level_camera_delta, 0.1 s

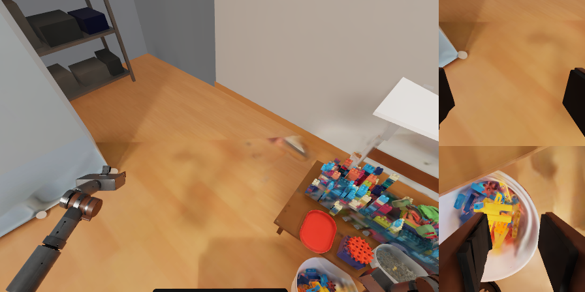R 543 927 86, 5 100 4, 49 1 -87, 33. L -461 766 504, -2 67 74, 100 1 1, 72. Base. Camera 1254, 0 75 66, 100 0 0

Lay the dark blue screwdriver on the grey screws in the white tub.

R527470491498503504501 L500500500 B500500500
